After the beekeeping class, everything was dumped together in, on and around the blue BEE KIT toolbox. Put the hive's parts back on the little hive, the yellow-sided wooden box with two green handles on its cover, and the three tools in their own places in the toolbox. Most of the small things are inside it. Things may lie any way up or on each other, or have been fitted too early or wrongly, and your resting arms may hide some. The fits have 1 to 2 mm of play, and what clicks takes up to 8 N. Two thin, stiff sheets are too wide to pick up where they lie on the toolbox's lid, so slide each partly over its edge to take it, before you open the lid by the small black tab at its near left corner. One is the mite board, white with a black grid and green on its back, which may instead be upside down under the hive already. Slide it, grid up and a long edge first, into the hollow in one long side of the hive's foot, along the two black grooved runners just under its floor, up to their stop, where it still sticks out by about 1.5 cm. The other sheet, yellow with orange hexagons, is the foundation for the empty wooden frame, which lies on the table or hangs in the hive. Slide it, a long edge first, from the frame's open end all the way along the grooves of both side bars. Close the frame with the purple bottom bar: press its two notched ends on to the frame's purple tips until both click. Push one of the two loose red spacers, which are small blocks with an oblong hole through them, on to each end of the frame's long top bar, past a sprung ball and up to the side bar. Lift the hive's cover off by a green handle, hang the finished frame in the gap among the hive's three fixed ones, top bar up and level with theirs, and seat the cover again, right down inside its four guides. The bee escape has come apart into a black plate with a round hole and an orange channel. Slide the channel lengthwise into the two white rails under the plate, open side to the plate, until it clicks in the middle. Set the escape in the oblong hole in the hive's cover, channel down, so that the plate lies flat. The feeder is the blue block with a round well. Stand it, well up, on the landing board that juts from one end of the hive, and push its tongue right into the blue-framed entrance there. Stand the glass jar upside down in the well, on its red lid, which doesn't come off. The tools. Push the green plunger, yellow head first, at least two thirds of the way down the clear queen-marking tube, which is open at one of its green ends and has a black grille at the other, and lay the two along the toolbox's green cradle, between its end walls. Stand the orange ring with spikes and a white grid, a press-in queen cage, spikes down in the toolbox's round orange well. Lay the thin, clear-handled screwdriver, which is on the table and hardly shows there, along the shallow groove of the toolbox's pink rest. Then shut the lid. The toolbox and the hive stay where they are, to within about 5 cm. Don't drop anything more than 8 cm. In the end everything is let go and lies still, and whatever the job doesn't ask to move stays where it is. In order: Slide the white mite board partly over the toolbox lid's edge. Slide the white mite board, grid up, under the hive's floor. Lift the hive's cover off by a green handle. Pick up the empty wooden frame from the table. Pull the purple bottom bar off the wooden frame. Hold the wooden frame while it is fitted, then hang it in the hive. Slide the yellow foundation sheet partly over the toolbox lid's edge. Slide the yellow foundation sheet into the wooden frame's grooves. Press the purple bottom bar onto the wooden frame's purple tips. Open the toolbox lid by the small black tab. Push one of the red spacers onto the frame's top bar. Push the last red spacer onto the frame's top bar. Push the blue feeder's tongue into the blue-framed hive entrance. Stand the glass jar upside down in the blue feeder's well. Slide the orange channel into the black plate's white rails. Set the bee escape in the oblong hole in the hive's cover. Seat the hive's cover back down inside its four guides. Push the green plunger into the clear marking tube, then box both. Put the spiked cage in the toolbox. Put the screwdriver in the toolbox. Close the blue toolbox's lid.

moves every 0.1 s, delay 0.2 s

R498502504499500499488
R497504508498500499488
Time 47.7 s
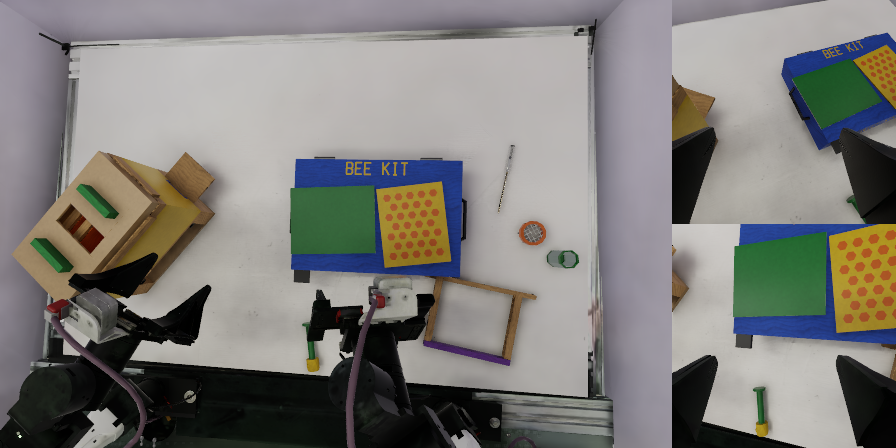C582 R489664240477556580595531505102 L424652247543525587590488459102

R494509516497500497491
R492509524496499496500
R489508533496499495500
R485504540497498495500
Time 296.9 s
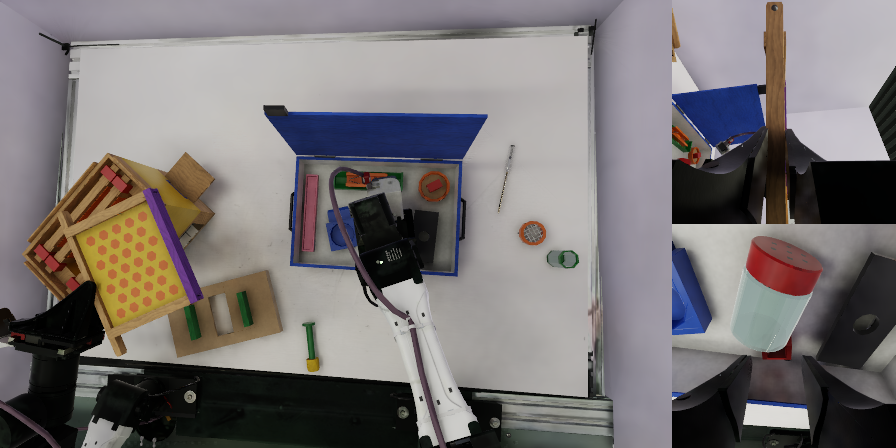C582 R500707253496598521599501514042 L399637244515493599502400493014

R500503500
R500506500
R500507500
R500508500
R500508501501501500500
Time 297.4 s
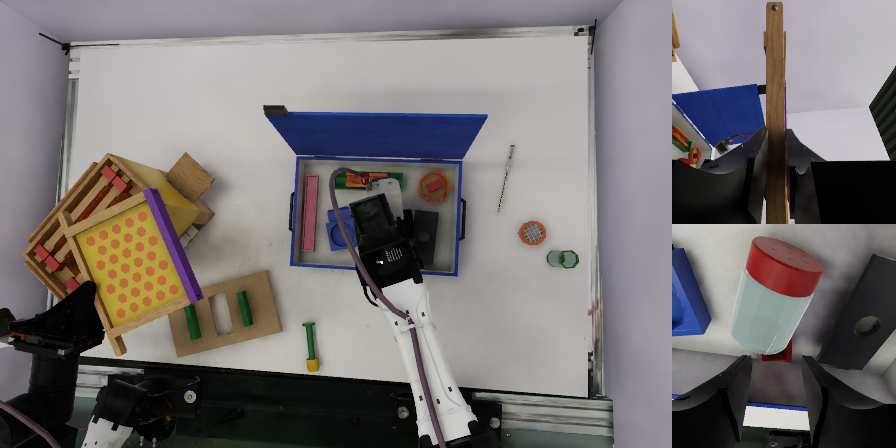C582 R500708253496598521599501514042 L399637244515493599502400493014

R500509501
R499509502
R499505502
R499503502
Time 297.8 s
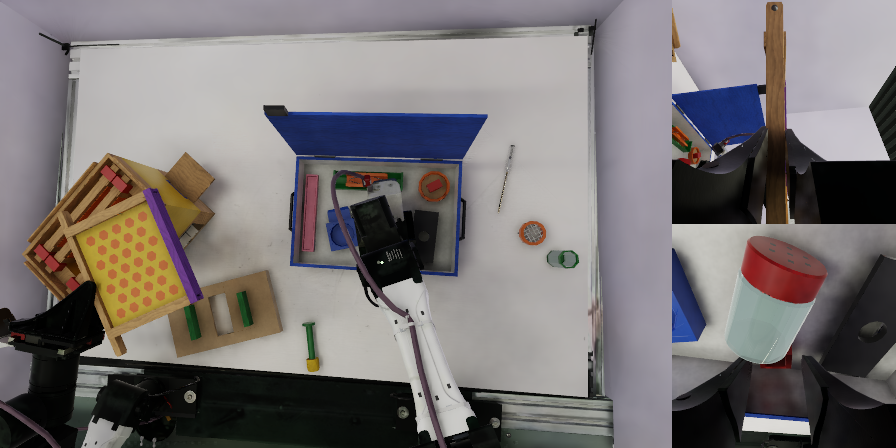C582 R500711253496598521599501514042 L399637244515493599502400493014

hold
hold
hold
hold
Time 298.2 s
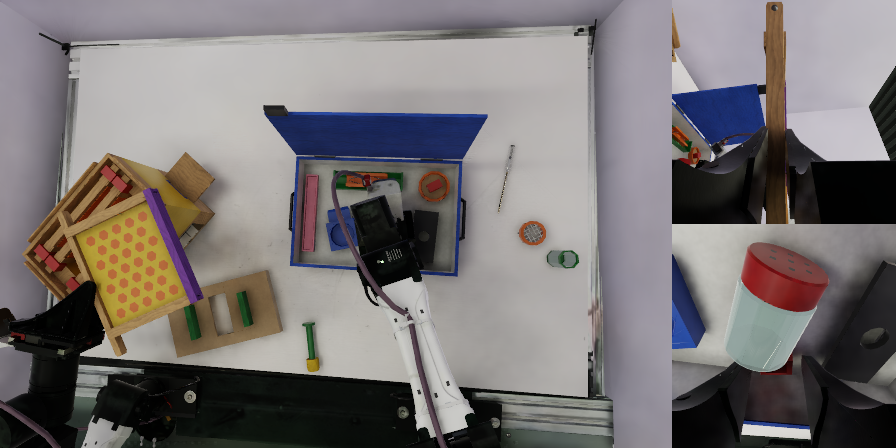C582 R500712253496598522599501514042 L399637244515493599502400493014

R500501500499501499460
R501501500500501499460
R501496500500501499472
R501491500500501499476
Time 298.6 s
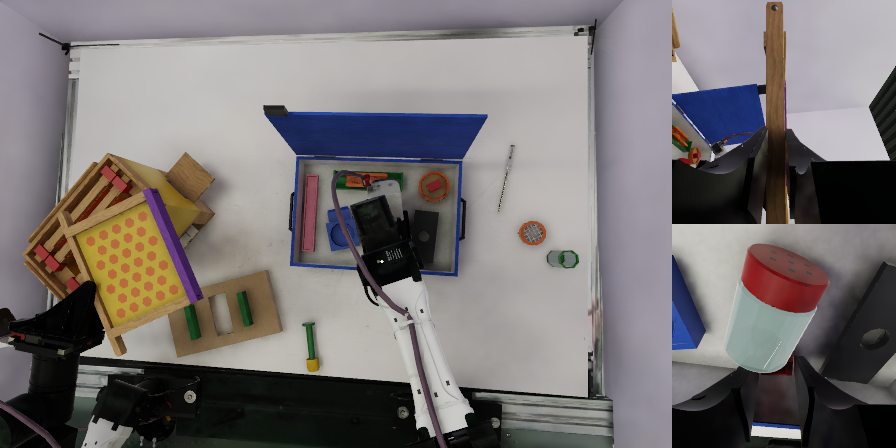C582 R500712253496598522599501514027 L399637244515493599502400493014

R501482500500501499476
R501473500500501499476
R501460501
R502452500
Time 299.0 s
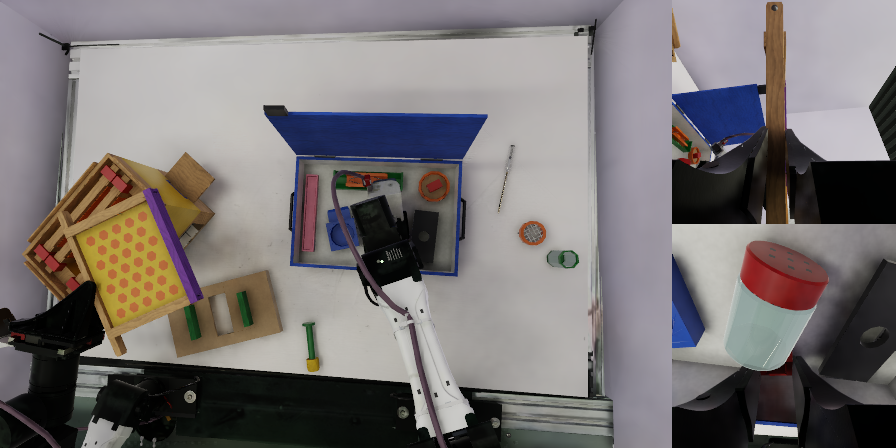C582 R500712253496598521599501514025 L399637244515493599502400493014

R503460498
R504472495
R504483493
R504486494
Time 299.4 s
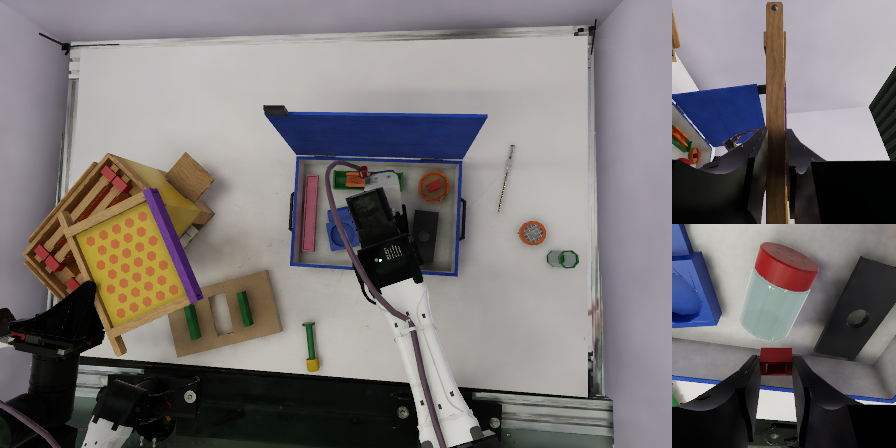C582 R500702255496597522599501514025 L399637244515493599502400493014

R503485498
R502486499
R501486501503501501490
R500487502503501501490
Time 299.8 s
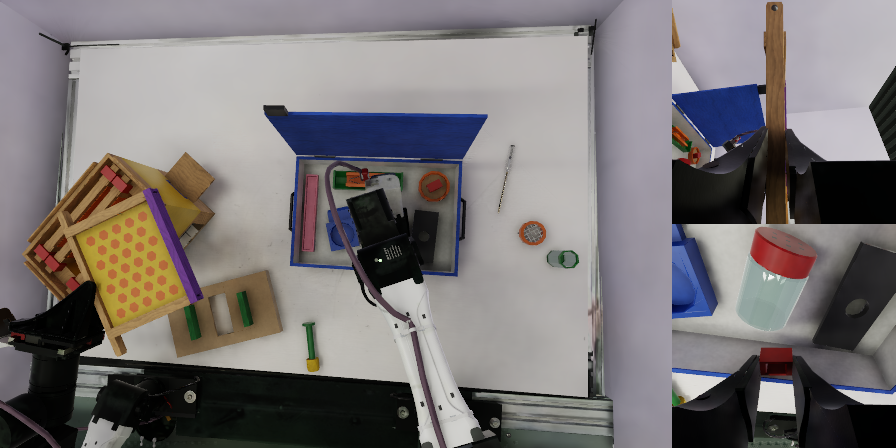C582 R500702253497598519599500514025 L399637244515493599502400493014

R500491502
R500498501
R500502499
R500503499
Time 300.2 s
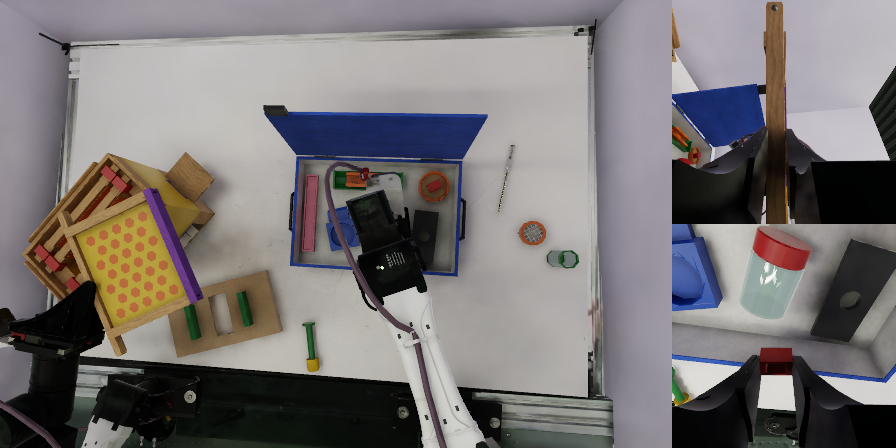C582 R500698253497598522599501513025 L399637244515493599502400493014

R500503500
R500503500
R500503500
R500503500
R500503500
R500503500
R500503500
R497499498501499500490 L503499500498501503490
R495495496503498500490 L505499501495501506490
R489486492506496500490 L509498503492501510490
R484478489509495500490 L513499504489502514490
R478467485514494501490 L514503505486502518490
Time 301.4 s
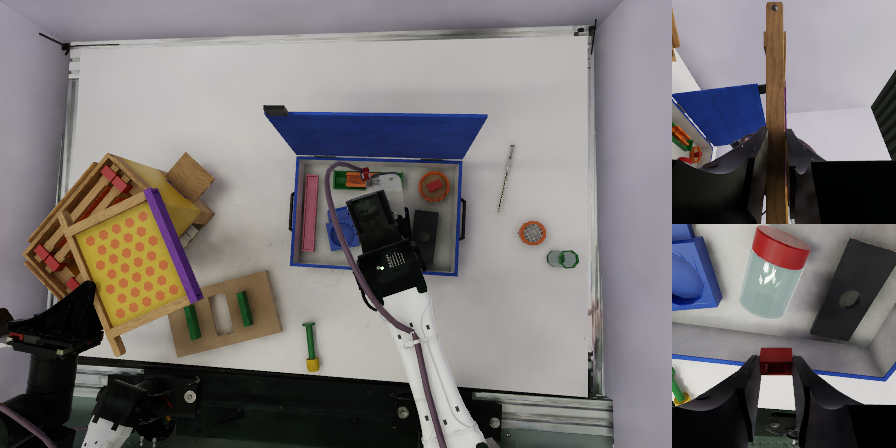C582 R500697253497597522599500513025 L399636244516495599503400494014

R476462483516493502490 L512507506484500520490
R482469486514495501490 L507510505486499518490
R481471487514495501490 L506512504486499518490
R480473487515495500490 L505513503486499518490
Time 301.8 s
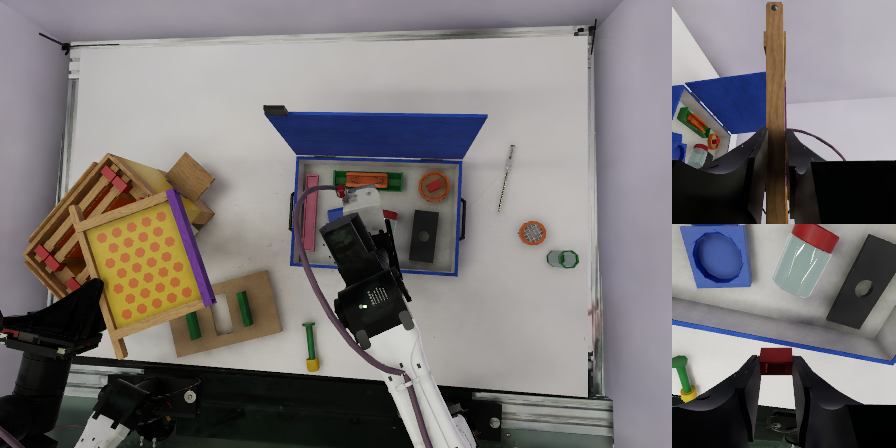C582 R493688249494594533598499521025 L405633245521506598516401503014

R480475487515495500490 L505509502487499518490
R476471485518494501490 L507509502487499518490
R475469486520495502490 L506512502486499519490
R477473489518496502490 L504513501487499518490
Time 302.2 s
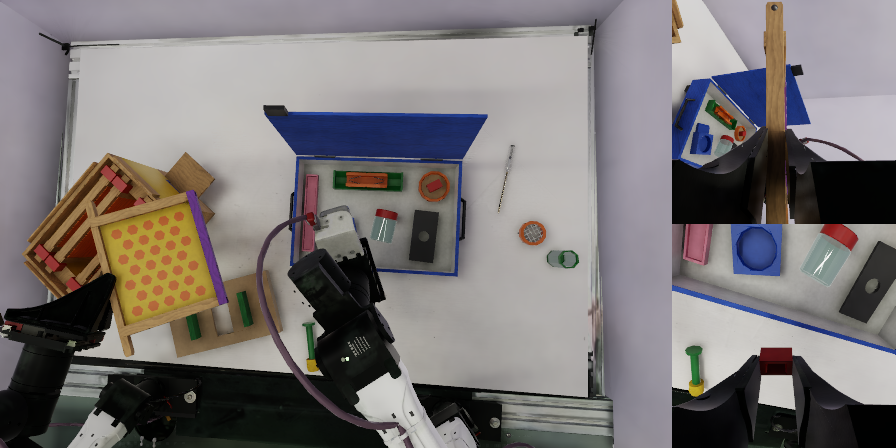C582 R487680244491589544596495528025 L409633246520520596530406514014

R475473489519495502490 L504515501486499519490
R474472490521496502490 L503518500485499520490
R477476492519496502490 L502517499487499518490
R475473490521496503490 L502518499487499519490
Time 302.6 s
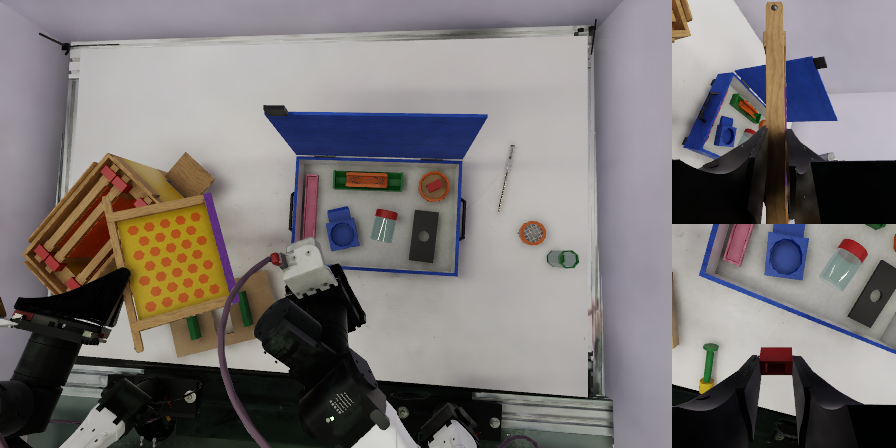C582 R480673239487583555593491534025 L413634248519532593542412522014

R475471491522496503490 L502522499486499521490
R478473493520497503490 L500518497488500519490
R474471491520496504490 L500517497488500519490
R475469492521497504490 L499519497487500520490
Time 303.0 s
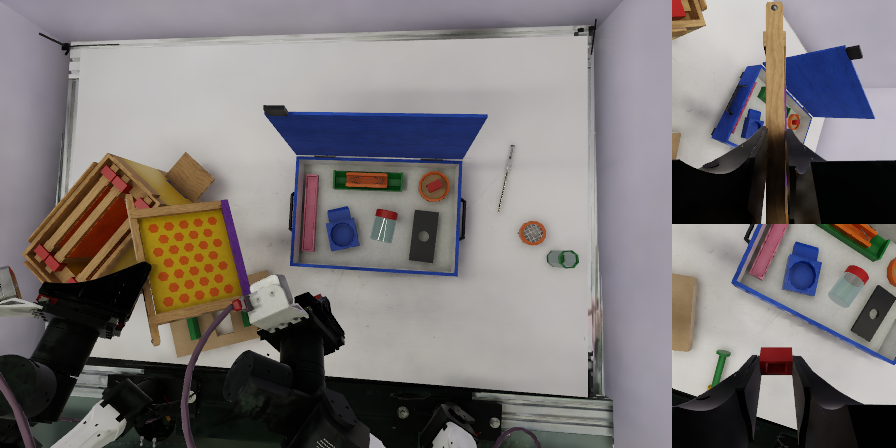C582 R470666233481571568589484542025 L418638250514548587557424533014

R478471493520497504490 L498517497488500519490
R474467489521495505490 L500519497487500520490
R474464490523495505490 L498521496486500522490
R478467492521496504490 L497518495488500520490
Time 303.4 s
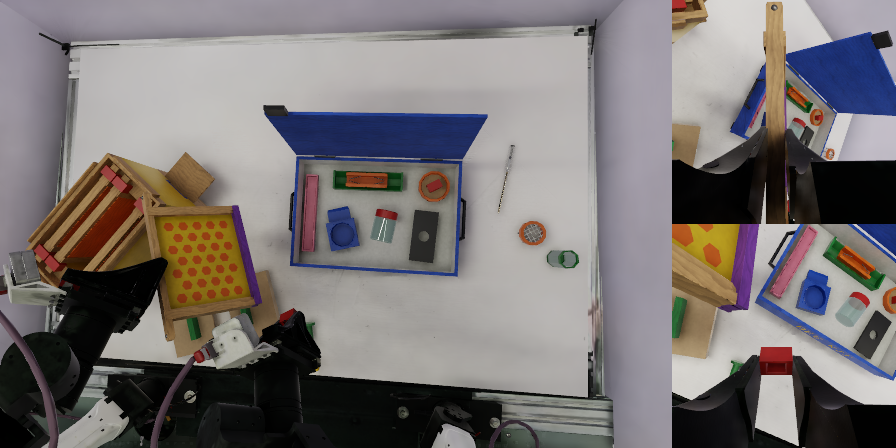C582 R462660229475560576586478545025 L422641251509557581566436538014

R476466489522495504490 L493514494491499516490
R476465490522496503490 L486512491494499513490
R478469490520496503490 L484506491497498510490
R475467488521495503490 L486503493499499508490
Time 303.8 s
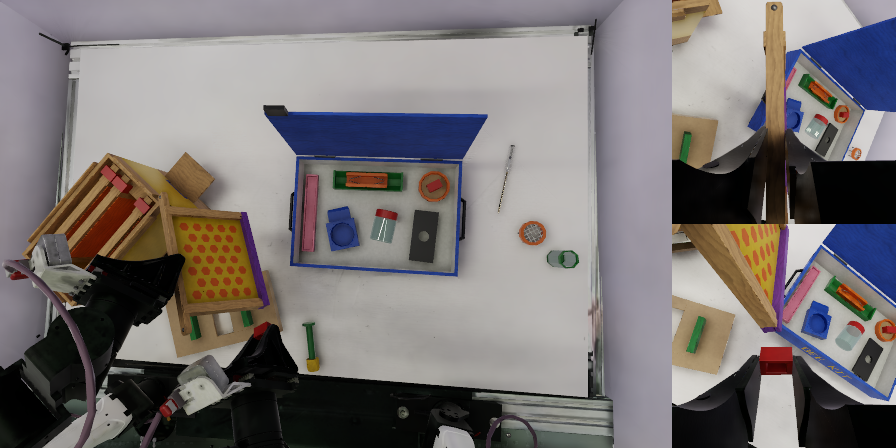C582 R454653224468545583583471548025 L425644252503566575574448543014

R473467488522495503490 L487503494499499507490
R476472489519496502490 L488502494499499507490
R475472489519496502490 L489502494499499506490
R476475492517497502490 L492501495500499504490
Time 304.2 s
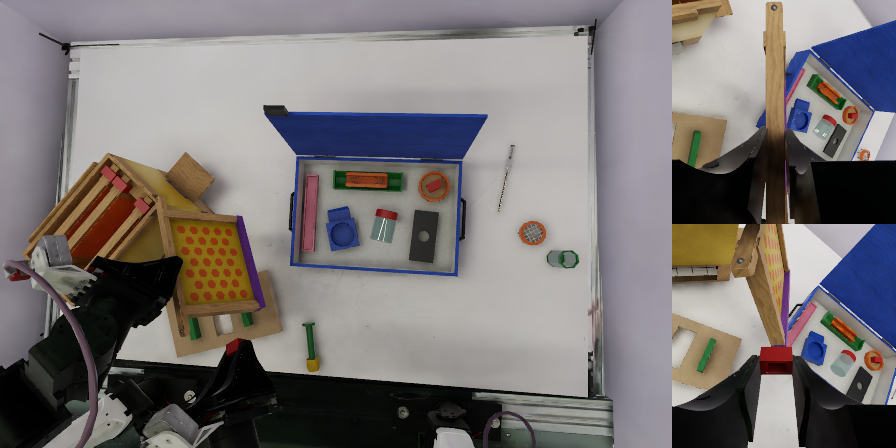C582 R446644219460529587579464549025 L424645251500567574575451544014

R476478492516497502490 L495499497
R476482494514496502490 L498498498
R479484497513497502490 L499498499
R482487499511497502490
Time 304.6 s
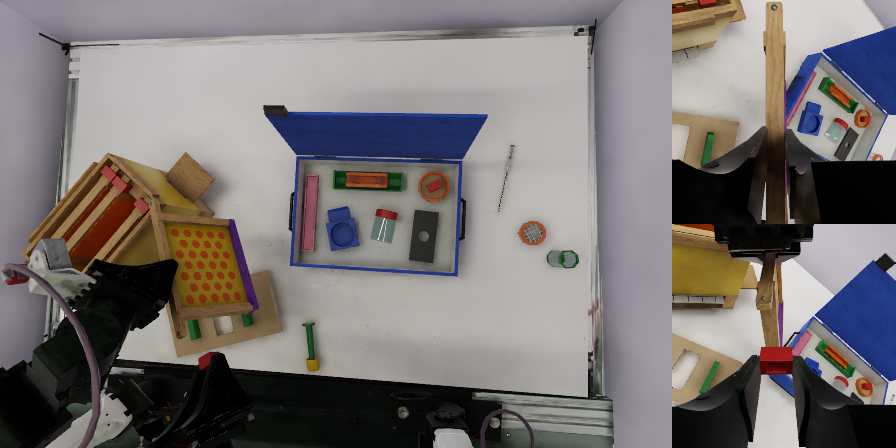C582 R440638217455516588577457547025 L421646250496567574577455545014

R486490499508498501490
R488494500505498501490
R489498502504499501490
R489500504503499501490
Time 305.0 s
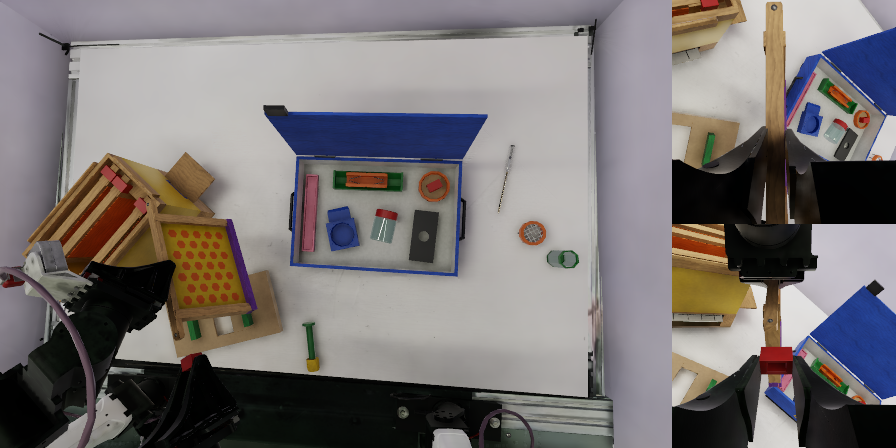C582 R436635217453508588576454545025 L421645250496567575577455544014

R489502507
R490503507
R491502506
R492502503
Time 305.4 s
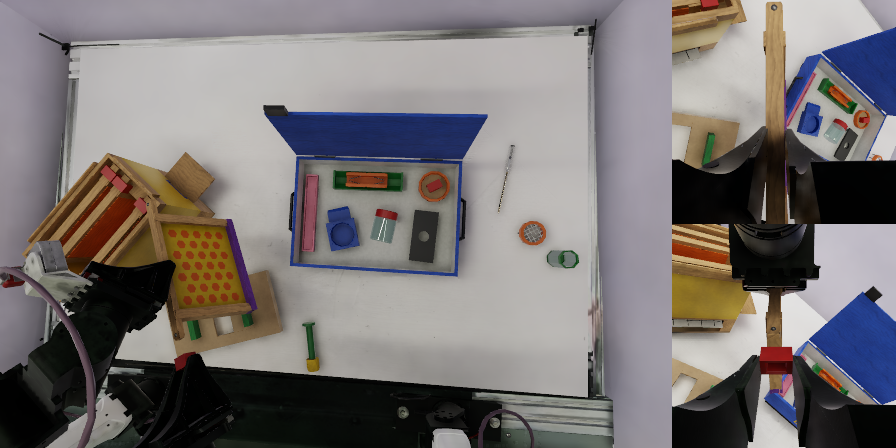C582 R434634218453506588576453544025 L421645250496567575577455544014

R493502501
R493502500
R493502500
R493502500
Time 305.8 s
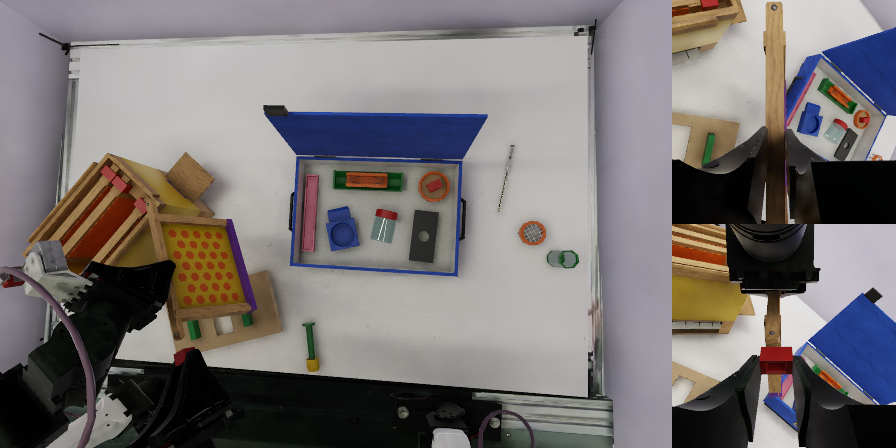C582 R434634219453505588577453544025 L421645250496567575577455544014

R494502500
R496502500
R498502500
hold
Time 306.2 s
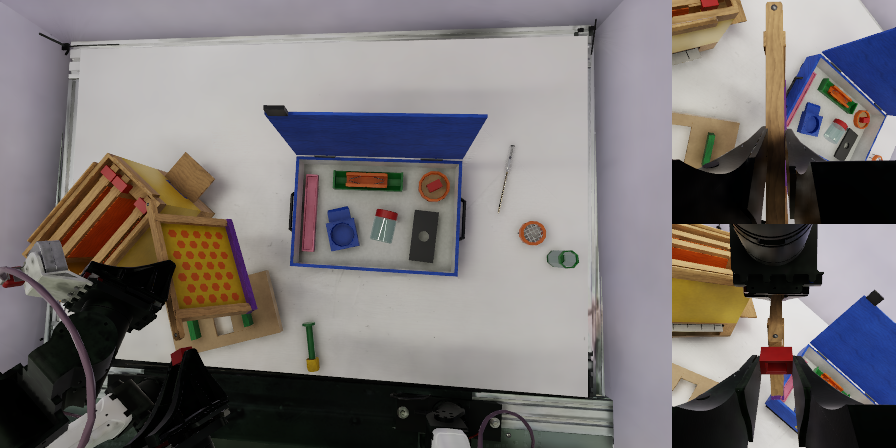C582 R433634219452505588576453544025 L421645250496567575577455544014

hold
hold
hold
R501500502
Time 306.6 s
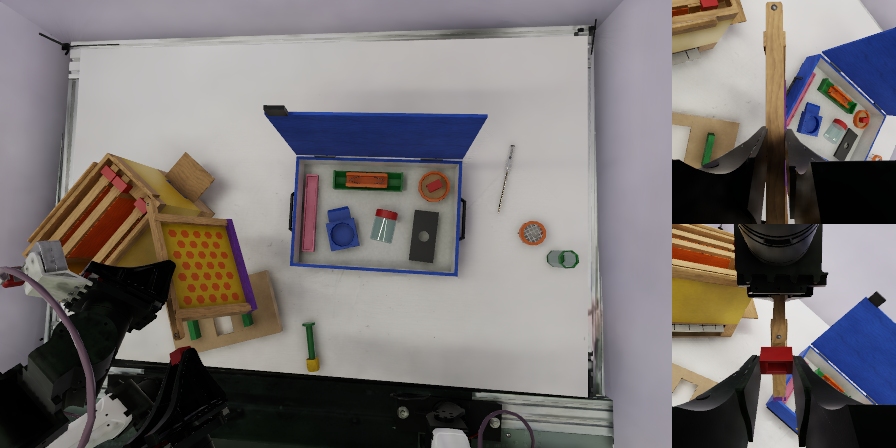C582 R432635219452504588576453544025 L421645250496566575577454544014

R500500503
R499501504
R499501504
R498501504499500500490
R498501504
R498501502
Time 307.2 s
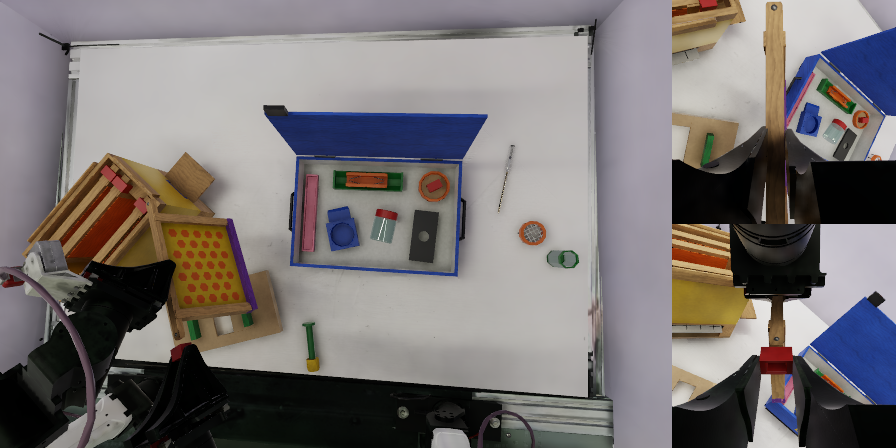C582 R432635220452505588576453544025 L421645250496566575577454544014

hold
R499499499
R499498499
R499498499
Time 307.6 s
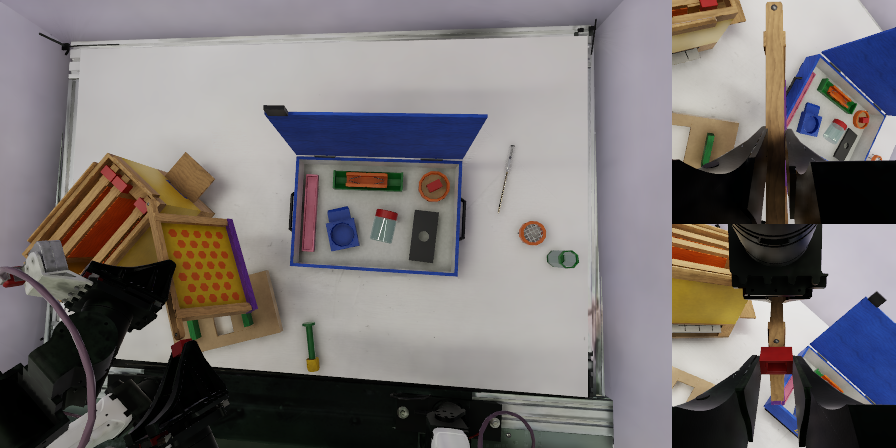C582 R432636221452505588576452544025 L421645250496566575577454544014

R499498499
R499498499
R500497499
R500496499
R500496500
R500497500
hold
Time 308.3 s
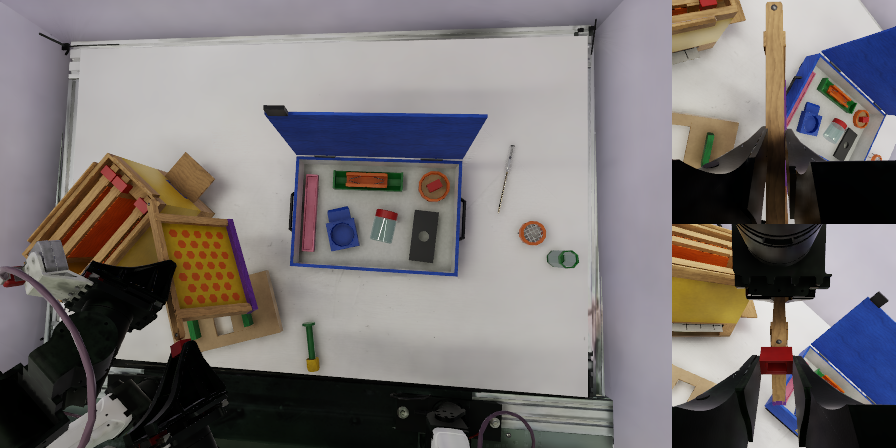C582 R432636221452506588576452545025 L421645250497567575577454544014

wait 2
R500501502
R500501504499501500490
R499502505
R499502507
R499503505
R499502503
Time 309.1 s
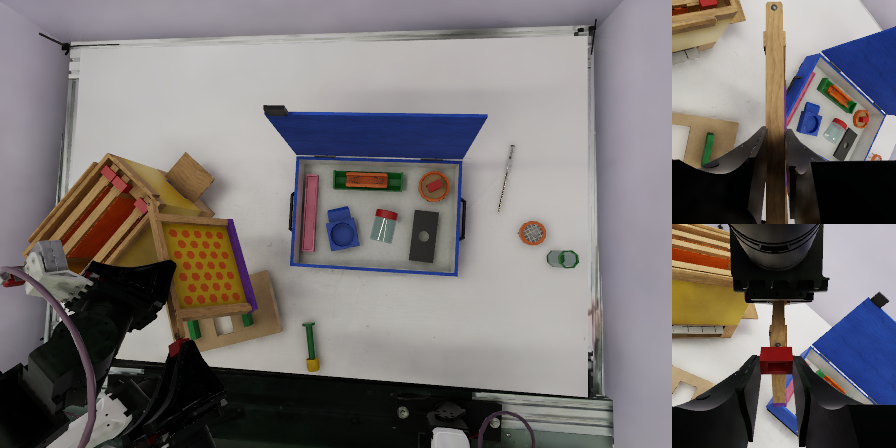C582 R431635222452506588576453545025 L421645250497567575577454544014

R499502501
R500501501
hold
R499502504
R497502508
R495504512
R494504515
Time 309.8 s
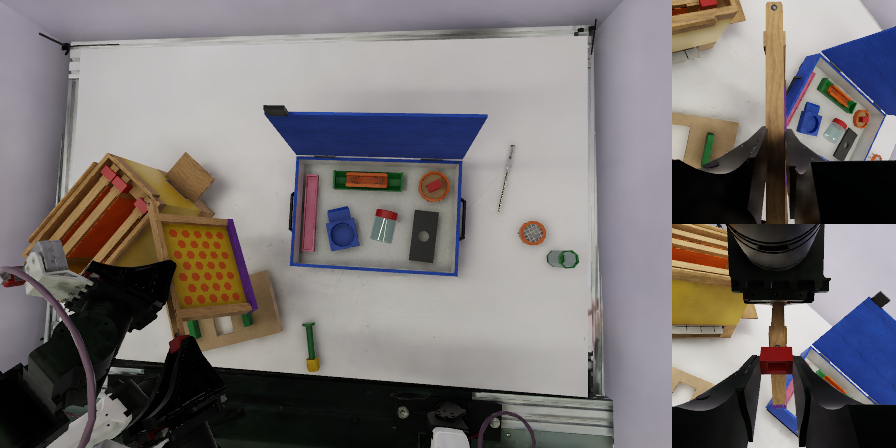C582 R431636222452506588576453545025 L421645250497567575577454544014

R493504516501499501490
R493504517502498501490
R494505515503498501490
R495505514503498501490
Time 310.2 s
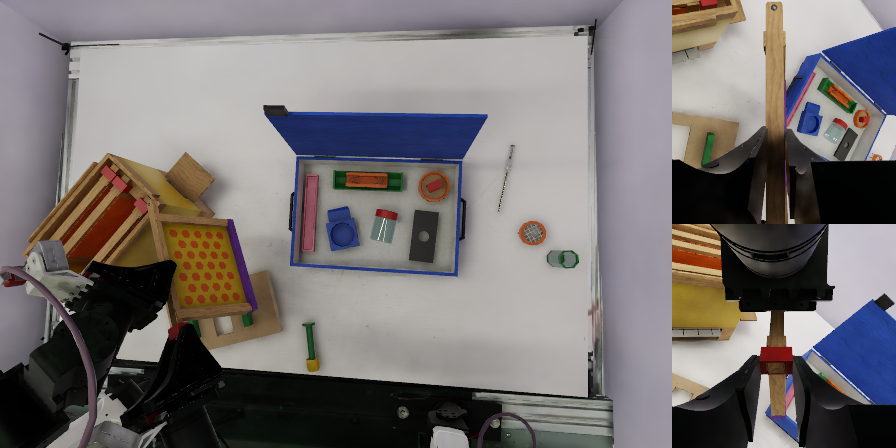C582 R430637227452507588576453545025 L421645250497567574577454544014

R496506513504498501490
R496508514504498501490 L501502497
R497508514504498500490 L503502496498502500490
R498508513503499500490 L505503495497503499490
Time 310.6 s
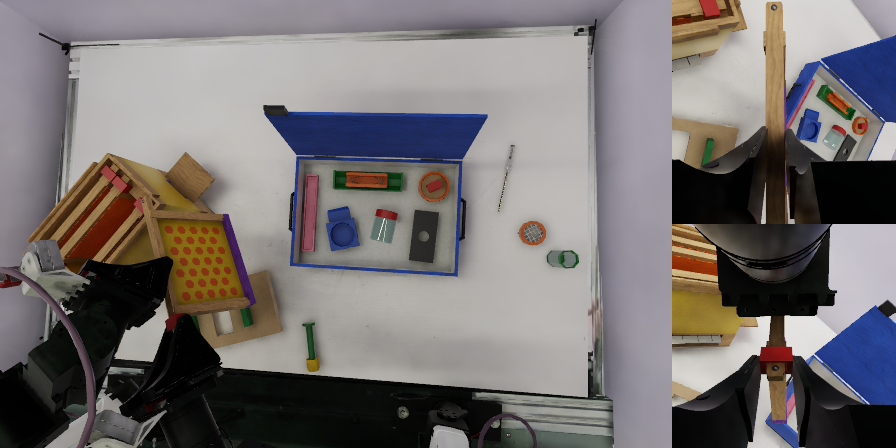C582 R429637229451505587576454546025 L420645251494565576577454545014

R499508512 L506503494497504498490
R500508511 L507502493497504498490
R500508511 L508502493497505498490
R500508510 L508502492497505498490
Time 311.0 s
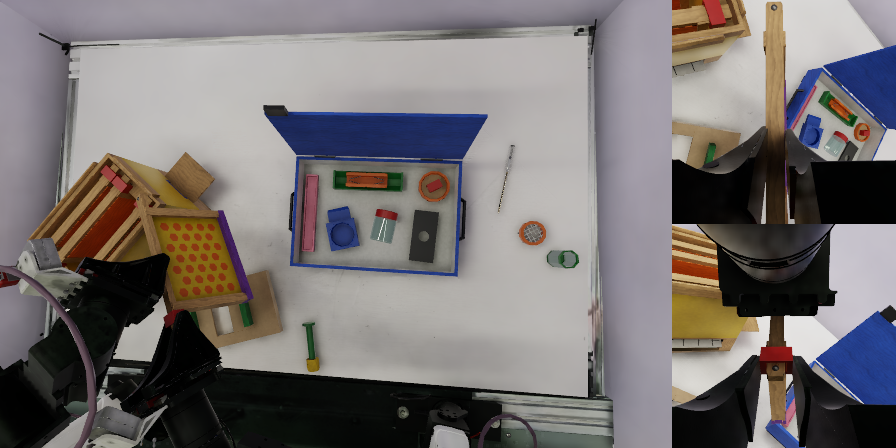C582 R428638230449503586576454547025 L419645252491564576576455546014

R501507508 L508502492497505498490
R502505505501502499490 L509502492497505498490
R503504502500503498490 L509502492497505498490
R503503499499503498490 L509502492497505498490
R503502497499503498490 L508502492497505498490
R503500496499503498490 L507502493497504498490
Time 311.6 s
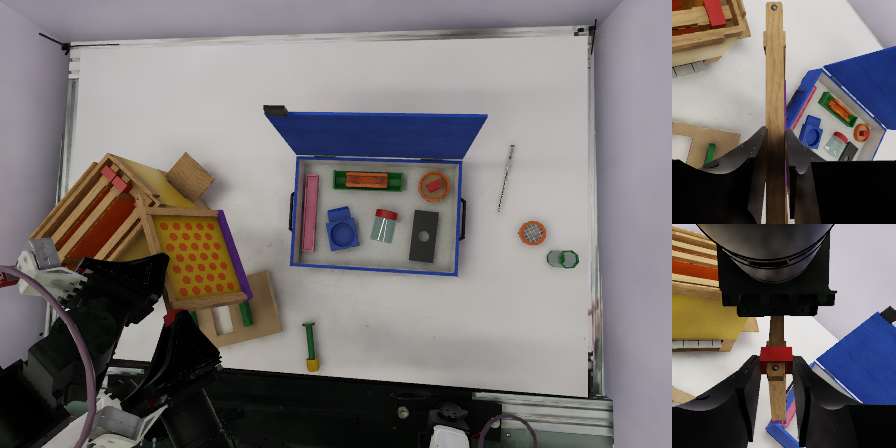C582 R428638230449503586576454547025 L419645252492564576576455546014

R503499495498503499490 L504501495498503499490
R502498494498503500490 L502500496
R502497495498503500490 L500499498
R500497497 L498498500
